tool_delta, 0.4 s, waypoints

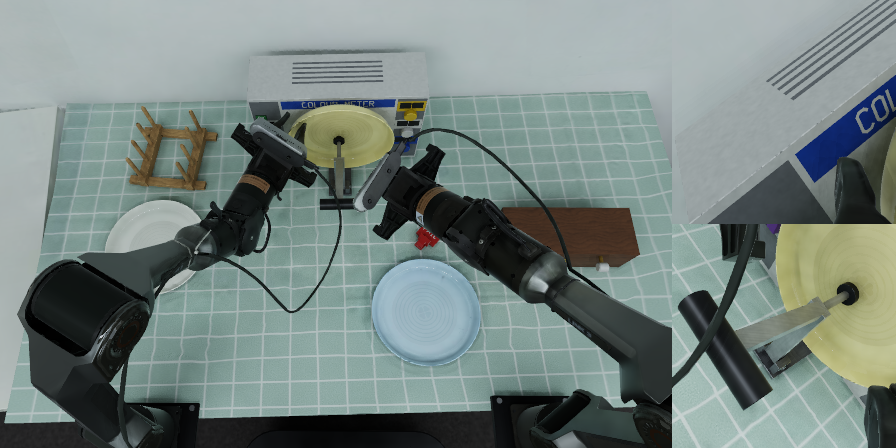R 55 661 349, -42 61 67, 56 -41 72, 0. L -86 682 456, 33 18 92, 80 46 -38, 25. Camera 858, -2 92 38, 100 2 0

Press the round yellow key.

R477541536488518554500 L500500500500500500501
